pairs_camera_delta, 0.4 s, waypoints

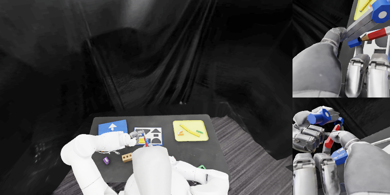R 3 360 1078, -38 -92 13, 92 -35 17, 9, tips -40 -88 193, -40 -103 194, -22 -77 99, -3 -78 93, 16 -85 82. L -26 287 1104, 93 -13 34, -16 69 70, 36, tips -51 70 198, -51 116 198, -28 75 100, -8 77 94, 9 86 86. Camera 1231, -3 -66 -75

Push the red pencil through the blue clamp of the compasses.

R: position x=-3 y=-7 z=+3 rotation rx=+0.0 ry=-0.1 rz=+0.0 grip=-9 thumb thumb_x=+0 thumb_y=+0 thumb_z=+0 | L: position x=+0 y=+0 z=+0 grip=-36 thumb thumb_x=+0 thumb_y=+0 thumb_z=+0 index index_x=+0 index_y=+0 index_z=+0 ring ring_x=+0 ring_y=+0 ring_z=+0
